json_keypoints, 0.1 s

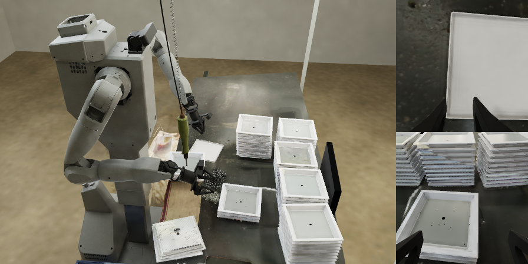R 451 -240 209, 94 1 -34, 1 -100 -1, 89. L 354 363 89, 43 -15 -89, -23 -97 5, 28. Camera 506 -1479 1349, -8 82 -56, 100 10 0
{"right": {"points": [338.5, -241.4, 250.4, 450.7, -185.4, 209.8, 451.6, -294.4, 208.3]}, "left": {"points": [302.8, 381.4, 196.0, 348.4, 340.3, 90.2, 359.4, 386.6, 87.7]}}

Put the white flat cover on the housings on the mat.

{"right": {"points": [339.5, -241.4, 252.4, 451.7, -185.4, 211.8, 452.6, -294.4, 210.3]}, "left": {"points": [312.8, 394.6, 190.1, 359.9, 355.8, 84.2, 372.3, 401.1, 83.5]}}
